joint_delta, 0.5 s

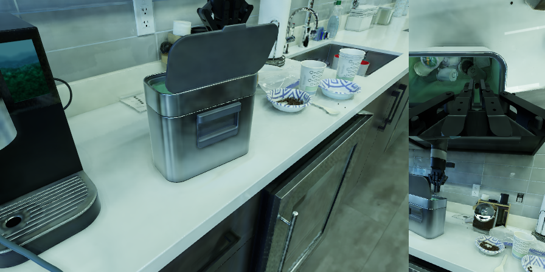R joints -171 -71 73 -91 -90 2, 601 227 263, 0 0 -100, 11 -99 0, 8. Camera 98 535 405, 75 -38 -54, -46 -89 0

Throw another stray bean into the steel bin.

R526516609371500522514
